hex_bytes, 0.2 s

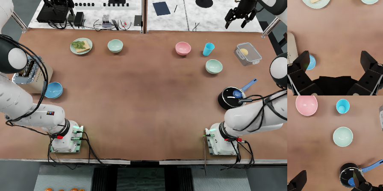R 531 601 733, 2 100 -9, 100 -1 6, 89. L -452 570 797, 0 100 1, 100 0 -3, 89. Camera 1054, 1 90 43, 100 -1 0

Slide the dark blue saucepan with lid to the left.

7FB90790981B7E18C8000800800800800800800006
